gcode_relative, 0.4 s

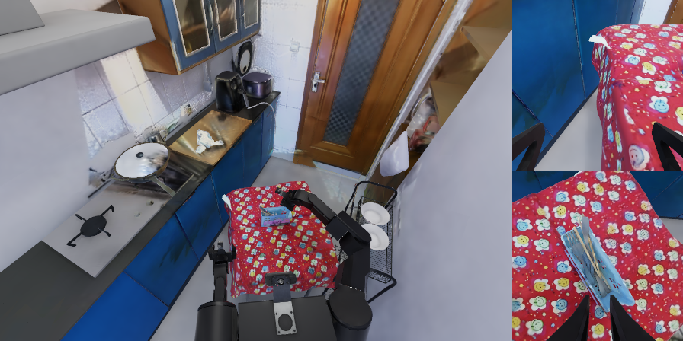R 599 -110 246, 40 40 -82, 85 -51 17, 18. L 438 241 97, 92 2 -39, 2 -100 0, 99. Camera -116 79 1253, 70 -4 -71, -7 -100 -1

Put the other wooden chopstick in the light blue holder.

T1 G91 G1 X0.3 Y0.3 Z0.1 A-0.1 B0.0 C-0.2 S19.9
